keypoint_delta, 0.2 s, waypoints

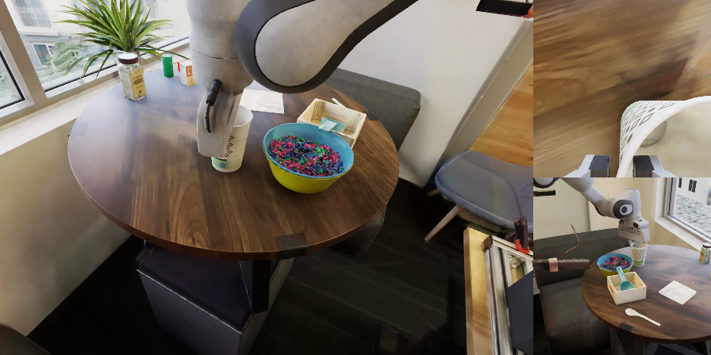R -40 278 417, 2 99 11, 9 -11 99, 14. Camera 373, 8 66 75, 99 -12 0

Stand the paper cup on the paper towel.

R501498499499500505499501496
